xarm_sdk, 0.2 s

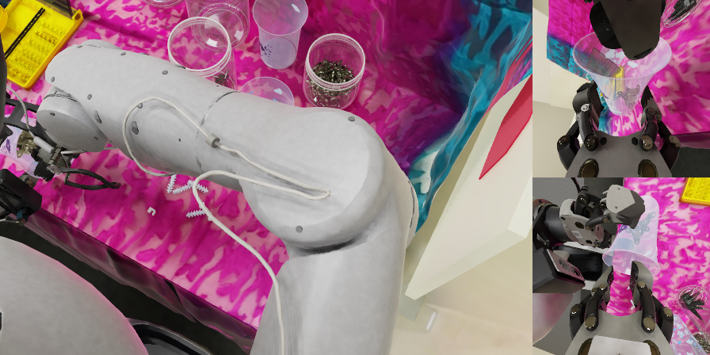R 252 222 156, -20 44 -87, 97 18 -13, 28. L 255 293 115, 98 11 -13, -4 -61 -79, 69. Camera 136 -182 946, 28 15 -95, 48 -88 0
right.set_servo_cartesian([251.5, 222.4, 156.2, -171.7, -27.9, 96.8])
right.set_gripper_position(201)
left.set_servo_cartesian([254.6, 292.7, 114.9, -99.7, -36.9, -77.8])
left.set_gripper_position(487)

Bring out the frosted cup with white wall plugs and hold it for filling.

right.set_servo_cartesian([250.7, 206.0, 173.9, -171.8, -27.8, 96.8])
right.set_gripper_position(204)
left.set_servo_cartesian([254.5, 292.6, 114.8, -99.7, -36.9, -77.9])
left.set_gripper_position(199)
